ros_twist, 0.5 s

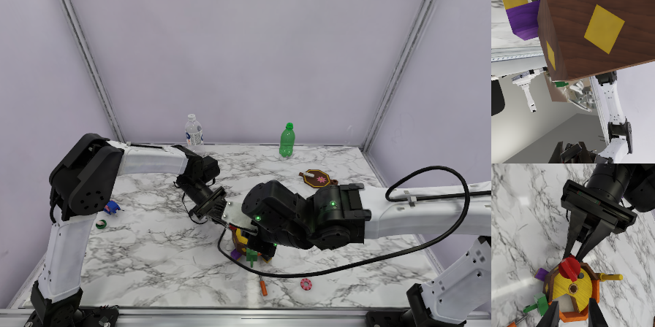R 151 -5 206, 54 49 -68, 84 -31 45, 20. L 203 35 133, -61 -72 -32, 68 -69 26, 13. Camera -174 1 659, 77 -1 -64, 0 -100 1

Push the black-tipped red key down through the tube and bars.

right_twist: {linear: {x: 0.001, y: 0.000, z: 0.000}, angular: {x: 0.01, y: 0.01, z: 0.01}}
right_gripper: {position: 0.020}
left_twist: {linear: {x: 0.000, y: 0.000, z: 0.000}, angular: {x: 0.00, y: 0.00, z: 0.00}}
left_gripper: {position: 0.000}
